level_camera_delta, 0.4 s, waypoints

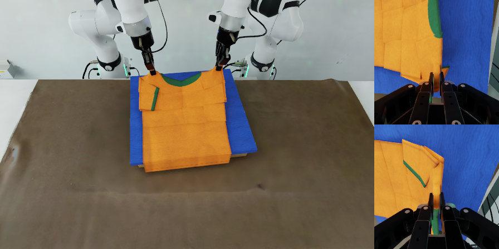R -122 661 715, 18 97 -14, -16 17 97, 11. L 141 668 753, -13 98 -17, -12 16 98, 12. Camera 884, 2 82 57, 100 -2 0

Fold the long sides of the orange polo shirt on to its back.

R512545556501504500489 L510541546501499501488
